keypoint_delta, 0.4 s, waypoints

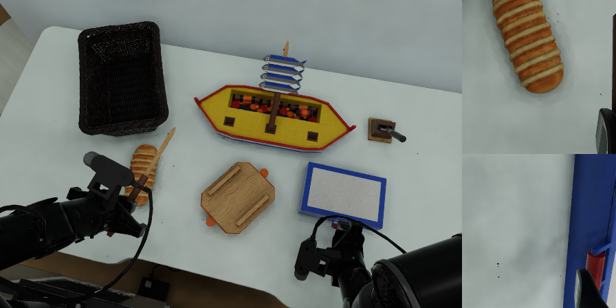R 228 759 121, 15 72 68, 15 -70 70, 31. L -194 661 159, 21 90 38, 88 -1 -47, 14. Camera 823, 0 93 37, 100 0 0

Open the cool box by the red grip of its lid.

R503501497501503497503497503 L500500500488500506512500494
